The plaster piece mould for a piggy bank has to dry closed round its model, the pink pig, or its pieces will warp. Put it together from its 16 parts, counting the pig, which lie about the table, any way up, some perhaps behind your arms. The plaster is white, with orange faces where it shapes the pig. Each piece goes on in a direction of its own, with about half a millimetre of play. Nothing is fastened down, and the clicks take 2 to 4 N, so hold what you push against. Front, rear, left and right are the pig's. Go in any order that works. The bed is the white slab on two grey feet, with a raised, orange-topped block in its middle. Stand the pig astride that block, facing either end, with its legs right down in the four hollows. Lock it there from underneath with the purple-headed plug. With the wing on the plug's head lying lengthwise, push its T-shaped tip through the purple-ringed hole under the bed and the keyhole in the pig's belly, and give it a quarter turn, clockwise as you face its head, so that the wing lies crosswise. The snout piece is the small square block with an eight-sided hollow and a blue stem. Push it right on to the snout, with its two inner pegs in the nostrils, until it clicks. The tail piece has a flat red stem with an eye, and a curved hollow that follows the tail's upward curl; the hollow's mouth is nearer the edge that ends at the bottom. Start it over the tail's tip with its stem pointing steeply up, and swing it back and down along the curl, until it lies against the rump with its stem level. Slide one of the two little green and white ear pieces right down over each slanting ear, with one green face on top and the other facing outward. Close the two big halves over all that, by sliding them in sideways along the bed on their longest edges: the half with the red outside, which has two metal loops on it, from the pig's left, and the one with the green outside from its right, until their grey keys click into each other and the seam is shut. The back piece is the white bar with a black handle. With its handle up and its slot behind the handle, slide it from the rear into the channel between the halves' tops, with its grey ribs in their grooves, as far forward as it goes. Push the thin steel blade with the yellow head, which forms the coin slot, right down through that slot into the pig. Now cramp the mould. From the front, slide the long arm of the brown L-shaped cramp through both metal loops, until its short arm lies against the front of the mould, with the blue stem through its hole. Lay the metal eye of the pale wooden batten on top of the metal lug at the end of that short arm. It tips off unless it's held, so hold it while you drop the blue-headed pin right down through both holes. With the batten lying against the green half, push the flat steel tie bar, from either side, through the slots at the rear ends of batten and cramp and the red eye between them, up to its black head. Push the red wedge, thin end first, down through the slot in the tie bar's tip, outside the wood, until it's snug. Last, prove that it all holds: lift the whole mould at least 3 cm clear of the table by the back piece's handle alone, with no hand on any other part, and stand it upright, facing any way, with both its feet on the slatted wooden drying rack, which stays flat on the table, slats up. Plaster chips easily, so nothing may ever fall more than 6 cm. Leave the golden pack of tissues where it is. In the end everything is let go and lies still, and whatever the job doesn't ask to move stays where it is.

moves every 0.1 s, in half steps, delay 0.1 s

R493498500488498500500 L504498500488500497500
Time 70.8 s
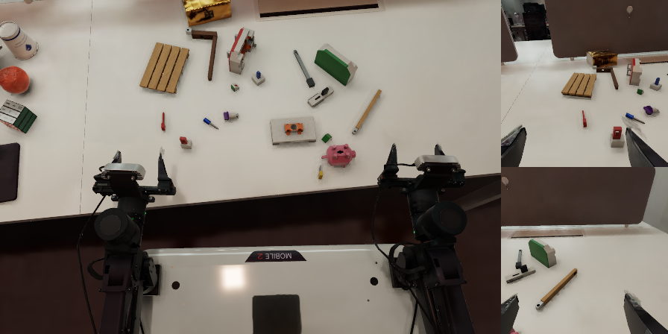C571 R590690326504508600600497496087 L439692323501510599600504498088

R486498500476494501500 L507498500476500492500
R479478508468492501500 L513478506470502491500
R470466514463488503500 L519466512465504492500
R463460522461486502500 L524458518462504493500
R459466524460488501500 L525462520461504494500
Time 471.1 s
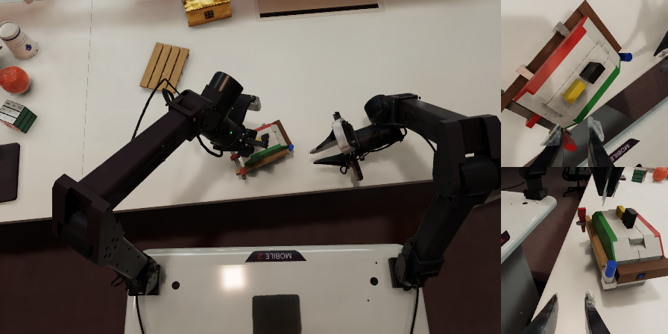C571 R537710327408532477475499597021 L499701328544590506582463456023

L510480518535532486500
L509478520536532487500
L508478517536530487500
L509476515538530488500
L508476517537530490500
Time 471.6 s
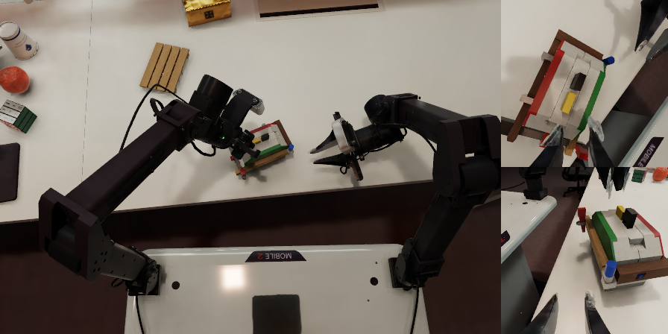C571 R537710327408532477475499597021 L500698331553583516566471431023

L508474517539530491500
L507474516539530491500
L508476514539526491500
L508478514538522493500
L515488514528516494500
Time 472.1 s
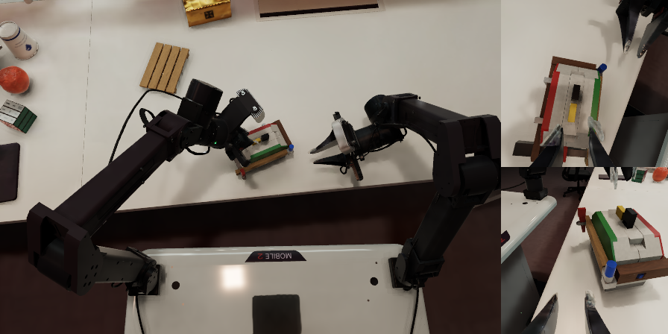C571 R537710327408532477475499597021 L500695333560576525549489414023

L519498514518512494500
L520504513512508496500
L517506511509506496500
L517502511509504496500
L517502511508504498500
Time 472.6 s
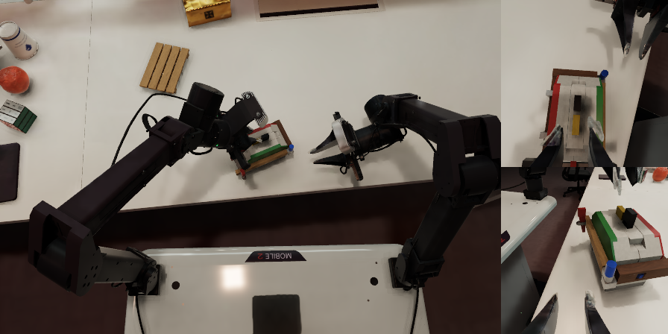C571 R537710327408532477475499597021 L503697335563573527544496410023

L517504511508504498500
L511502512507502497500
L508498510507502497500
L505496508507502497500
L506496506
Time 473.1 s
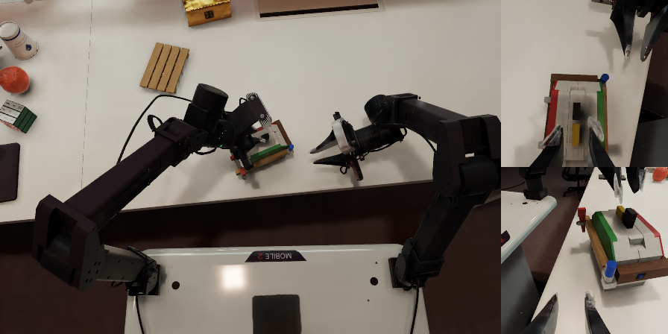C571 R537710327408532477475499597021 L505698335563572528542498409023

L506494506
L505492508
L504494505
L503496502
hold
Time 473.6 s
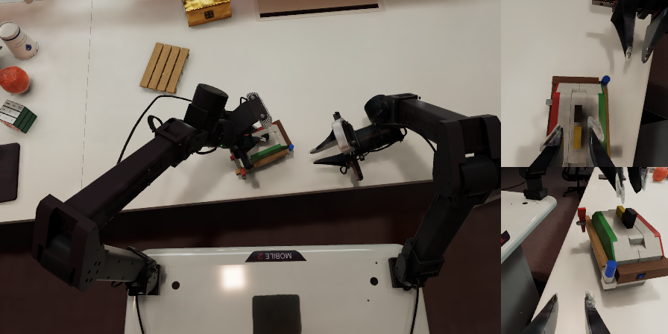C571 R537710327408532477475499597021 L505698336564571529542499409023

hold
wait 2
L511510505
L520518510
L521520511
L513510510
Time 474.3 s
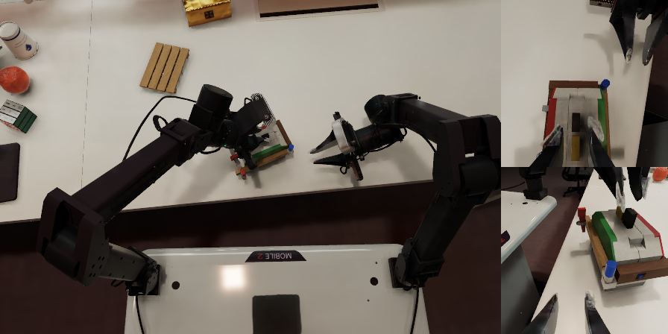C571 R537710327408532477475499597021 L508701337565571527541498409023

L510508511
L508508510
L508512510
L506512509
L507512507
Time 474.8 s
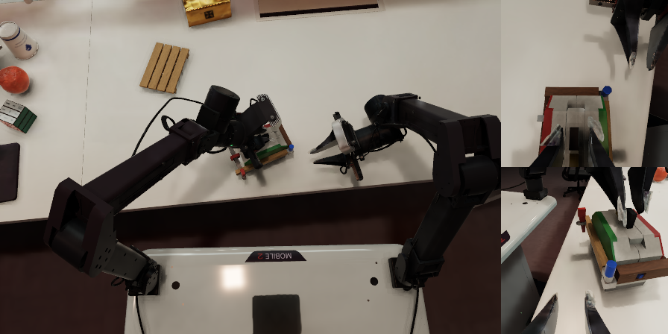C571 R537710327408532477475499597021 L511703338565571528541499409023

L507510507
L505510508
L501506506
L500502504
L498500503
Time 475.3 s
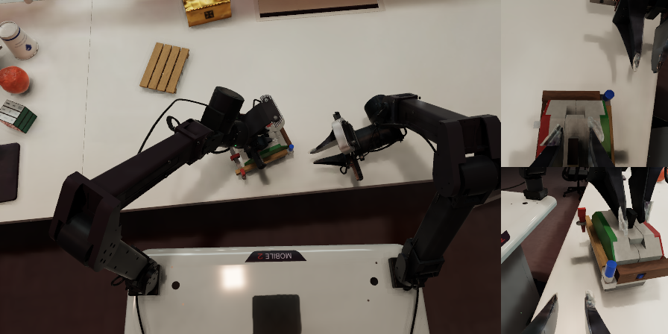C571 R537710327408532477475499597021 L512704338565571528541499409023

L497500505
L497500505
L498500503
hold
hold
L499500502499500502477
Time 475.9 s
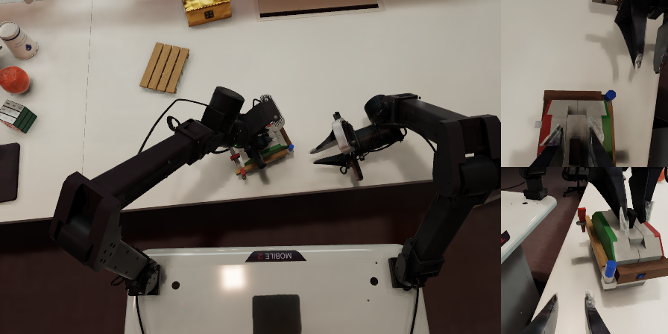C571 R537710327408532477475499597021 L512704339564571529542499409017

L500500500499500502477
L499502497499500502488
L497502498499500502493
L498502499498500499493
L499502497498500499493
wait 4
L498486496496500502493
L495472492495500504493
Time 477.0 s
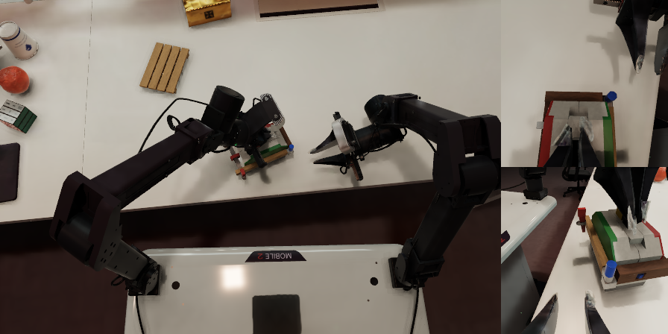C571 R537710327408532477475499597021 L511704338563573527542498409008

L489442510499496502493
L487414532506492494492
L478412557514486490492
L473416577520482487492
L483428569520486487492
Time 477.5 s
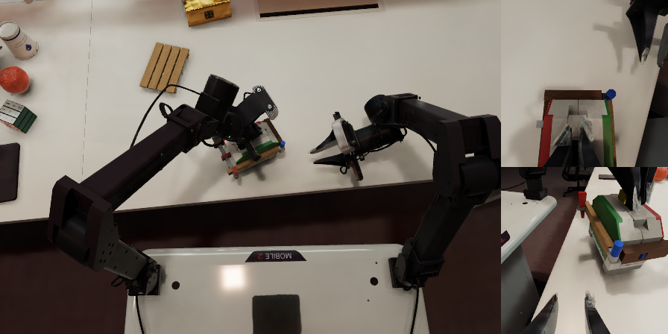C571 R537710327408532477475499597021 L504699343557577529550495414008

L479442564517488487492
L473450566515486488492
L481452557515490488493
L477448563517488487492
L473448570517486487492
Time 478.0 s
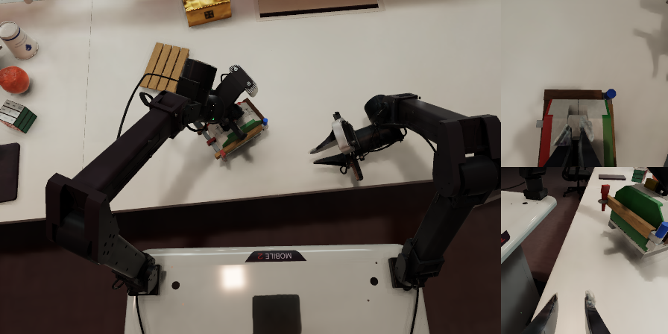C571 R537710327408532477475499597021 L494698353552577537561496421008

L482448562517490487492
L476446565518488490492
L472444572520486491492
L479446564521490489492
L472448567520488491492
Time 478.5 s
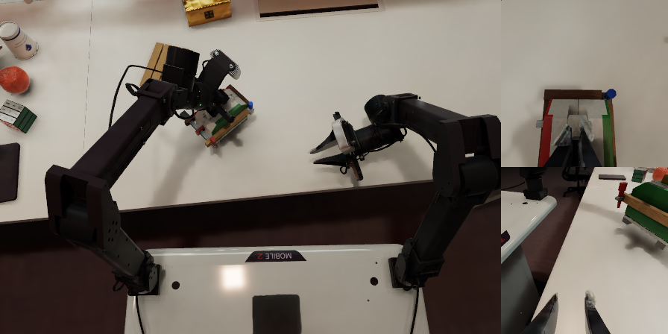C571 R537710327408532477475499597021 L484698363547577543571496430008

L465448575520484491492
L475444567520488491492
L469444568521486492492
L462444575520484494492
L473446566520488494492
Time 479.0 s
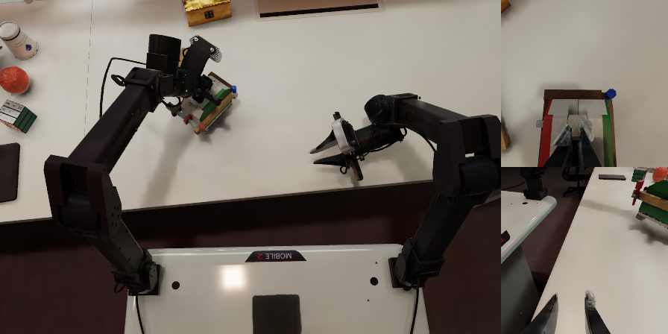C571 R537710327408532477475499597021 L474698373541577548580496440008

L468446567522486495492
L459444573520484494492
L469442568522488495492
L464440569522488495492
L458442575521484497492
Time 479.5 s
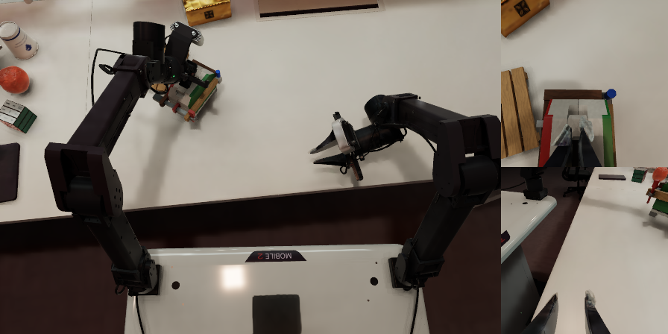C571 R537710327408532477475499597021 L463699382534578553587497450008

L470442566521488497492
L465442568521486497492
L457442572521484497492
L466442566523488498492
L461440566524486499492
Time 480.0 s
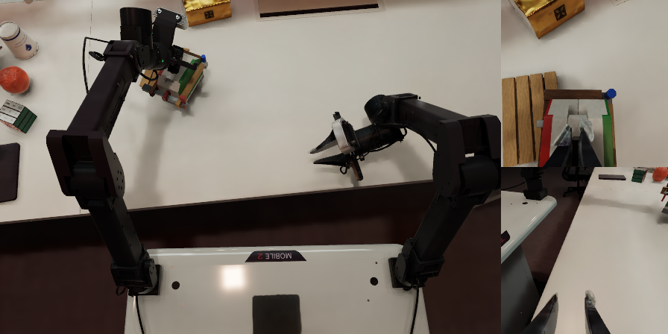C571 R537710327408532477475499597021 L453699393526578557592497462008

L461438566523488498492
L463438567523488498492
L478438550522492499492
L482440543522494499492
L482440543522494499492
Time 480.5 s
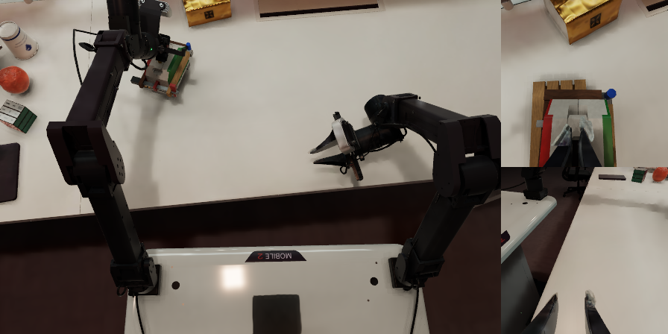C571 R537710327408532477475499597021 L445699399520578559596498471008

L483440546524496499492
L483440542524496499492
L482438540523496500492
L483440542523496500492
L486440538523496500492
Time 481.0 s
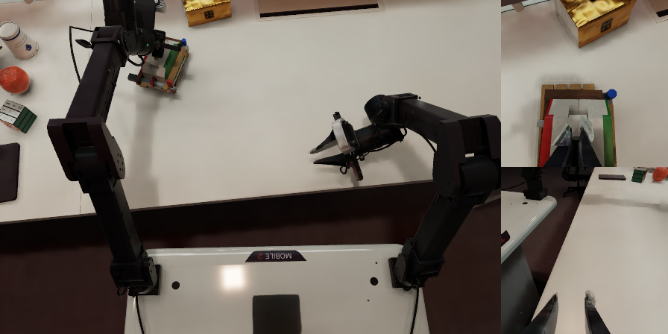C571 R537710327408532477475499597021 L442699403519577561596497474008

L487440536522496499492
L486440538522496502492
L490440534522498502492
L494440529521498501492
L496440528521500501492
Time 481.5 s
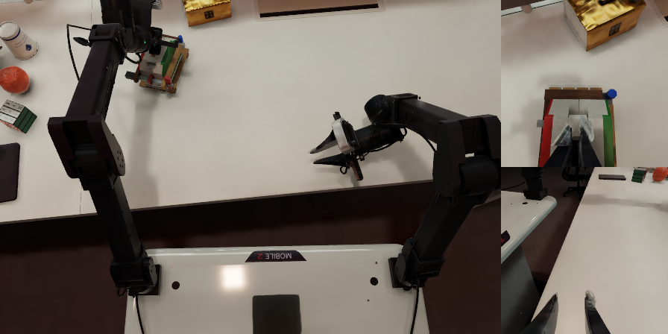C571 R537710327408532477475499597021 L441699404517577561597497476008

L497440527521500501492
L497440527521500501492
L497440527522500502492
L499446525521500501492
L499458516516500501492
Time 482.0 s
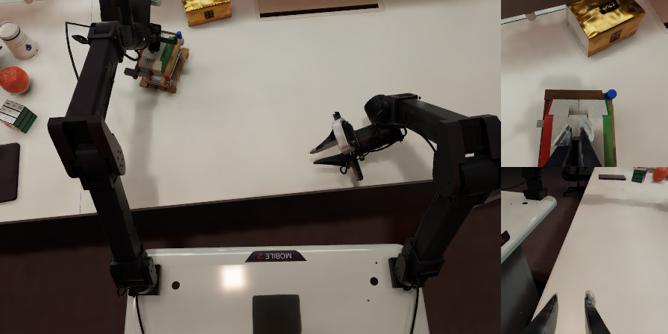C571 R537710327408532477475499597021 L440696407517574565597499476008

L502468508510500499492
L501478506507500500492
L502490504
L502496501
hold
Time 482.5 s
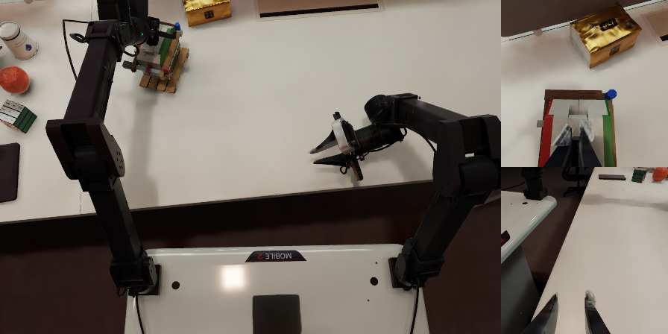C571 R537710327408532477475499597021 L440693408516571568597500476008

hold
hold
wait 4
L500514500496502500492
L500526500493502500492
L502526501493502500492
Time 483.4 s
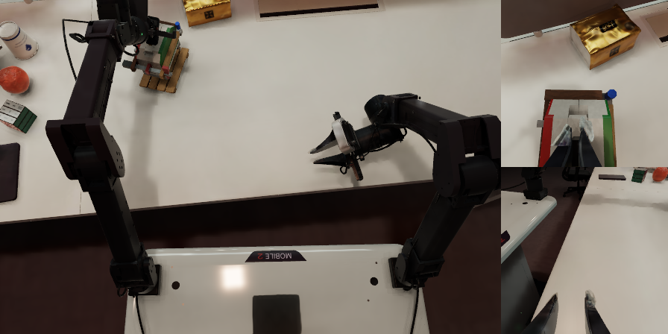C571 R537710327408532477475499597021 L440692408517571568597500476008

L500532500492500502492
L500534500492500502492
L499530502493500500492
L496530502494500501492
L497528501
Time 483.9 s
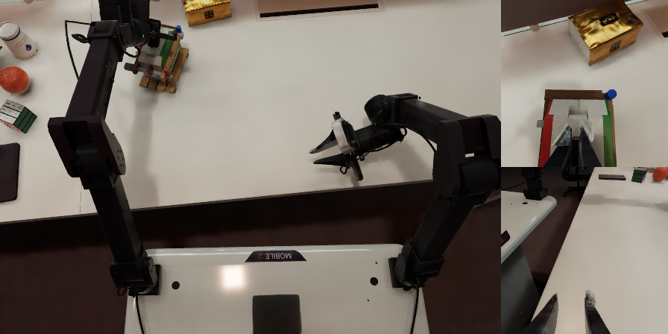C571 R537710327408532477475499597021 L440696408517573566597499476008

L500528500
L499532497
L498530496494500501492
L498520499
L499514502
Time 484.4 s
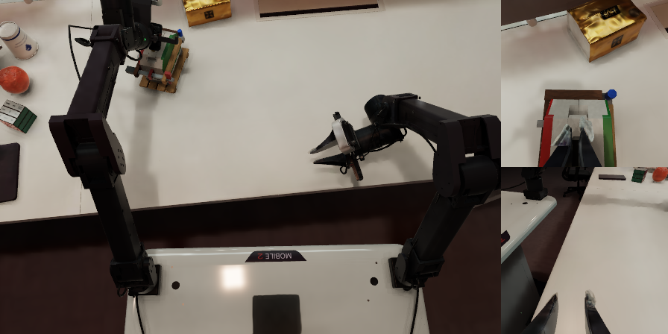C571 R537710327408532477475499597021 L440699408517573566597499476008

L498514499
L498514499
L498514499
L498514499
L498510499
L498506499
L498506499
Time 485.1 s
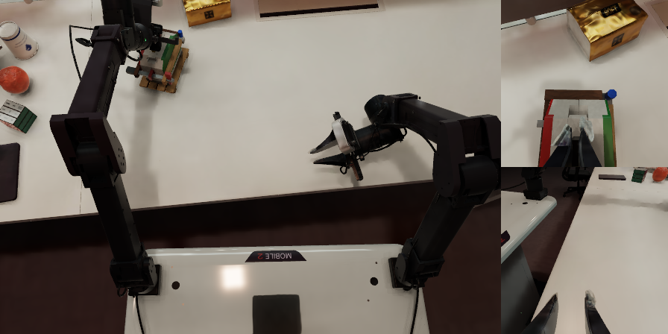C571 R537710327408532477475499597021 L440699408517574566597499476008

L498504499
L499504497
L499504497
L499504497
L498504499
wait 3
L501502498498500499517
L501502498500500500517
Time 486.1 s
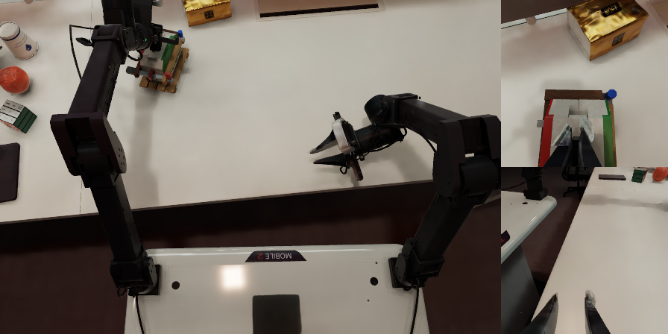C571 R537710327408532477475499597021 L440698409517572567597500476016

L499504497497500501514
L500526486488500500500
L501532484488500500500
L502528489491500499500
L501518494
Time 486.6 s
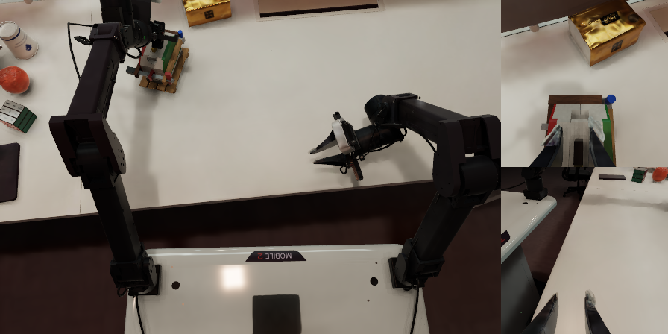C571 R537710327408532477475499597021 L440698409517573566597500476024

L497500489
L497486482
L493468470
L490448463
L487442461
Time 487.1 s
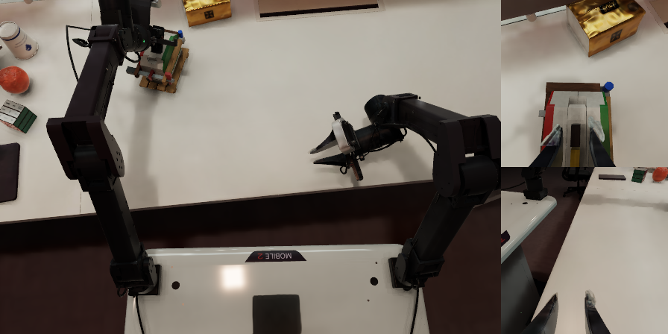C571 R537710327408532477475499597021 L439693403517574565597499476024

L489448458
L494470472
L499488487
L500498496
hold
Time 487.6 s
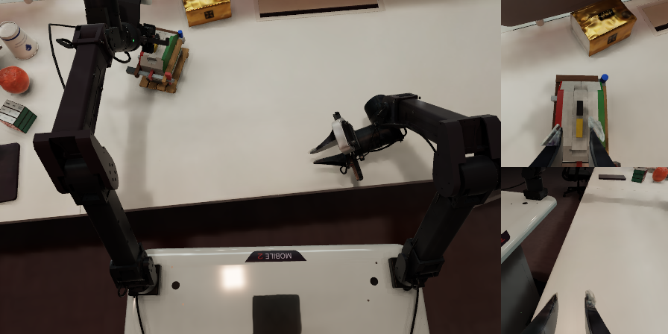C571 R537710327408532477475499597021 L438689399517574565597499476024

hold
hold
hold
hold
hold
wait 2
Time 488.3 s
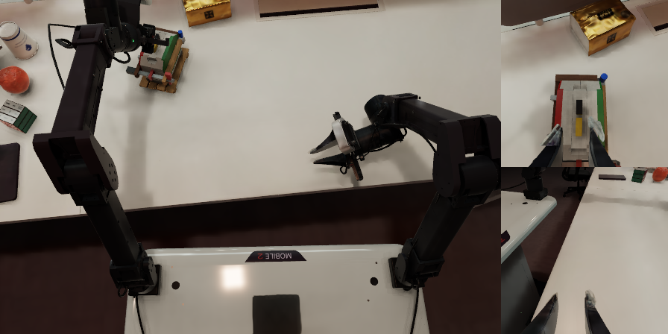C571 R537710327408532477475499597021 L438688399517574565597499476024

hold
hold
hold
hold
hold
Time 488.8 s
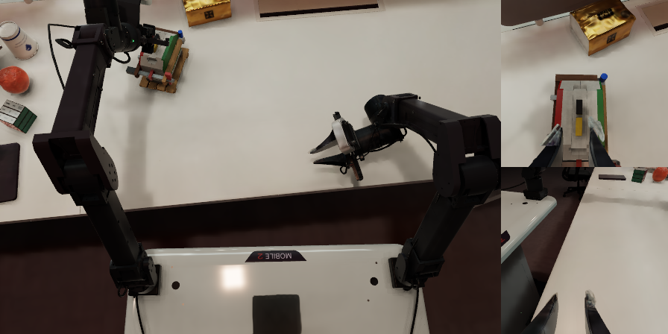C571 R537710327408532477475499597021 L438688399517574565597499476024

hold
hold
hold
hold
hold
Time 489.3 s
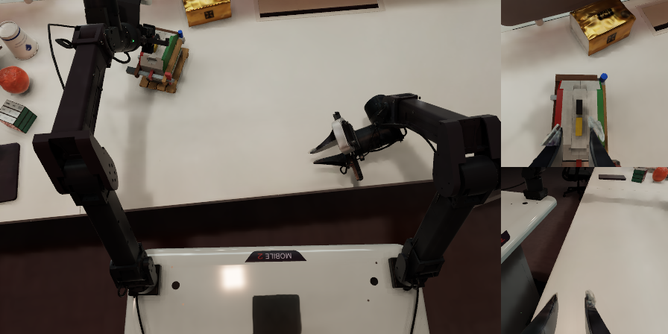C571 R537710327408532477475499597021 L438688399517574565597499476024

done
